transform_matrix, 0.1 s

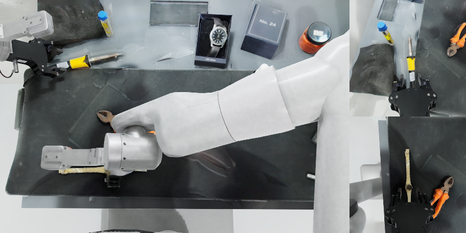R 227 129 37, -1 32 -95, 100 3 0, 44. L 487 264 41, 13 -56 -82, -97 -23 -1, 43. Camera 145 -24 858, 24 0 -97, -1 -100 -1
right matrix: -0.028 1.000 -0.010 0.227 0.947 0.030 0.319 0.129 0.320 -0.001 -0.948 0.037; gripper: 0.044
left matrix: 0.182 -0.974 0.134 0.487 -0.799 -0.226 -0.557 0.264 0.573 -0.006 -0.820 0.041; gripper: 0.043

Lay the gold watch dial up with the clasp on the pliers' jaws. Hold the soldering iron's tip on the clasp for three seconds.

right matrix: -0.029 0.999 -0.014 0.227 0.948 0.032 0.316 0.132 0.317 -0.004 -0.949 0.028
left matrix: 0.183 -0.975 0.128 0.485 -0.801 -0.223 -0.556 0.258 0.570 -0.001 -0.821 0.032; gripper: 0.042
